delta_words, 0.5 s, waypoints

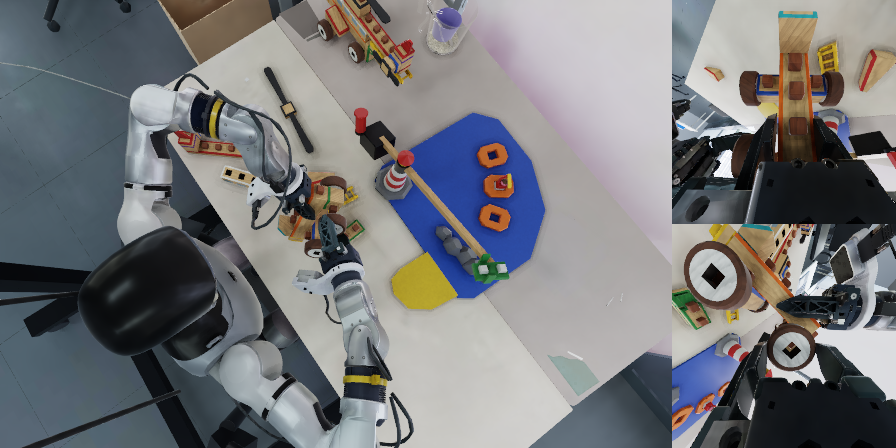R -9 684 123, -24 43 87, -42 -85 31, 51. L -52 730 169, 39 87 -31, 0 34 94, 31. Camera 900, 0 98 19, 100 0 0

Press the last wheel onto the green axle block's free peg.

R right 2 up 1 away 1 tipaway 1 close 34 L left 1 close 31
